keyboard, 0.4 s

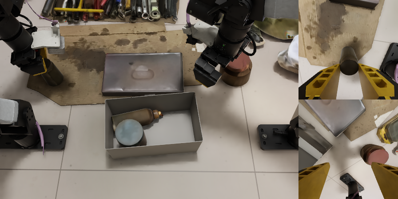R 143 572 398, -7 100 7, 62 -1 78, 94. L -328 610 450, 16 99 2, 17 -1 -99, 39. Camera 707, -4 88 47, 100 5 0

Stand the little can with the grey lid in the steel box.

R> d44 f1 w34 q11 L> r1 s1 x39
